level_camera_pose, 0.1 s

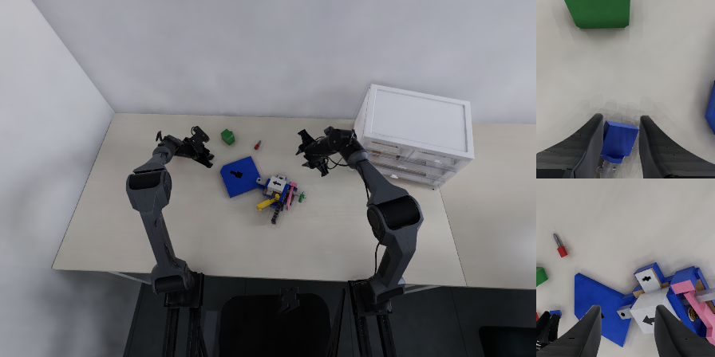R 113 823 504, -39 88 27, 48 44 -76, 36. L -252 958 606, 41 83 38, 66 1 -75, 24. Camera 992, -1 89 46, 100 1 0
R528706376461588527548544424036 L437740402541583538566501425024

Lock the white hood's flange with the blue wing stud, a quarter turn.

R531705376465590526555543428034 L437741401542584534562500422020
